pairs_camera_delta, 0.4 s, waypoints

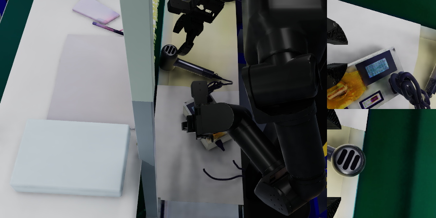R 47 -249 1586, -47 49 74, -7 -85 52, 105. L 104 61 1416, -7 11 99, 100 -5 7, 32. Camera 1347, 0 -52 -85

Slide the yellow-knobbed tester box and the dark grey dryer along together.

R: position x=+2 y=+3 z=-1 rotation rx=+0.1 ry=+0.0 rz=+0.0 | L: position x=+39 y=+40 z=-26 rotation rx=+2.9 ry=-3.6 rz=-9.0 grip=+37
